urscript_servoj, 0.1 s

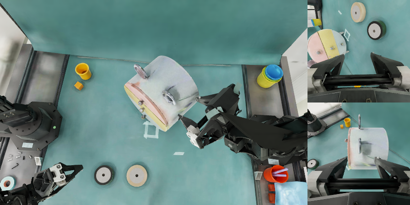R joints 27 -21 27 -56 69 83, 3 -122 311, 56 61 -56, 73 -68 0, 66. L joints -69 -6 39 49 75 -32, -178 230 166, 39 -63 -67, -35 57 -74, 65. Camera -202 -29 873, 37 2 -93, 6 -100 0
servoj([0.4714, -0.3632, 0.4790, -0.9770, 1.2111, 1.4552]) # right
rq_move(3) # right
servoj([-1.1967, -0.1000, 0.6764, 0.8618, 1.3045, -0.5603]) # left
rq_move(6) # left

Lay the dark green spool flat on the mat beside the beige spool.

halt
